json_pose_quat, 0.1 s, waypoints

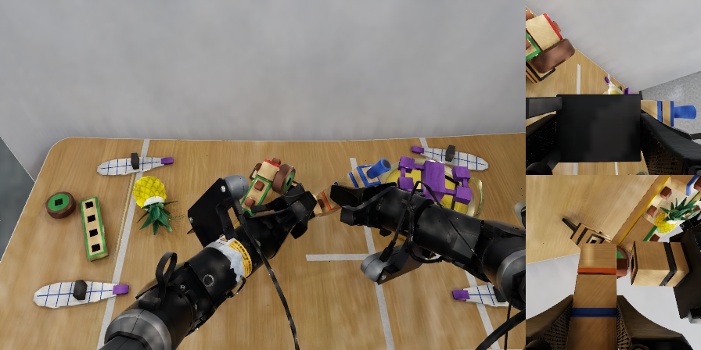R 296 -81 158, 65 63 -44, -45 78 44, 31. L 259 3 166, 73 -61 -32, -6 -52 85, 65. Camera -51 43 661, 60 0 -80, 0 -100 0
{"right": {"position": [0.296, -0.081, 0.158], "rotation": [0.425, -0.110, 0.841, 0.317], "gripper": 0.031}, "left": {"position": [0.259, 0.003, 0.166], "rotation": [0.460, 0.793, 0.171, 0.362], "gripper": 0.065}}

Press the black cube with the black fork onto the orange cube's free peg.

{"right": {"rotation": [0.423, -0.113, 0.842, 0.316], "gripper": 0.019}, "left": {"position": [0.259, 0.005, 0.169], "rotation": [0.462, 0.791, 0.171, 0.363], "gripper": 0.053}}
